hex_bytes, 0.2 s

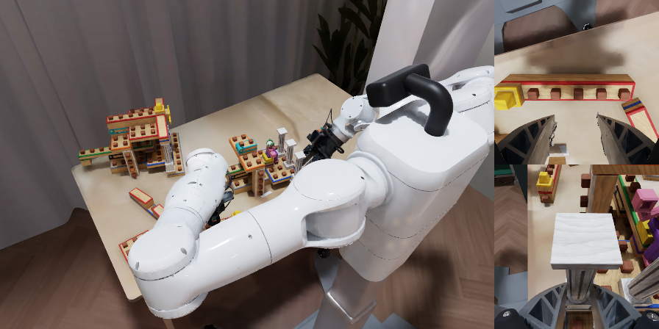R 173 872 832, -66 71 -27, -38 0 93, 20. L -115 847 635, -8 97 25, -94 0 -33, 41. Camera 957, 0 71 70, 100 0 0

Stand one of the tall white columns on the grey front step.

8008008008007F4806FFF80080080080080080084E
